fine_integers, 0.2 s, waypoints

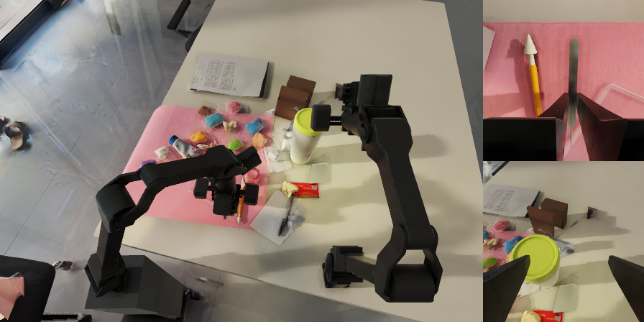R 357 -317 283, 76 -2 -65, -3 -100 1, 86. L 225 -9 30, 0 -1 -100, 15 99 0, 7. Camera -125 -46 856, 51 -1 -86, -2 -100 0
35710,-31737,28319,28412,-328,13002,8600,22545,-881,2991,2417,31318,-79,692

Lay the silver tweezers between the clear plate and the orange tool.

35712,-31744,28339,28402,-321,13009,8600,22545,-881,2591,2364,31347,-21,188
